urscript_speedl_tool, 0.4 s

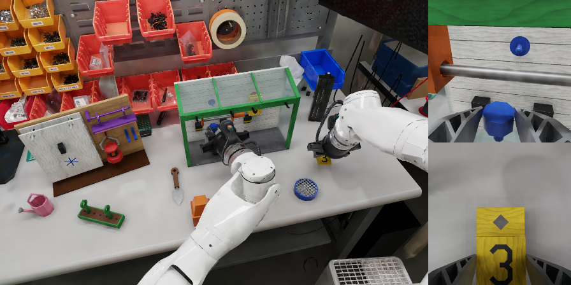R 327 730 611, 0 92 39, 100 0 0, 41. L -22 642 667, -36 24 90, 93 0 37, 26. Camera 774, -3 73 69, 100 3 0

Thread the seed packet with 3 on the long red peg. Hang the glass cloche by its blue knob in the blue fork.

speedl(in_tool([0.027, -0.084, -0.045, 0.12, 0.66, -0.16]), a=5) # right
rq_move(255) # right
speedl(in_tool([0.003, -0.043, -0.113, 0.00, 0.00, -0.01]), a=5) # left
rq_move(255) # left
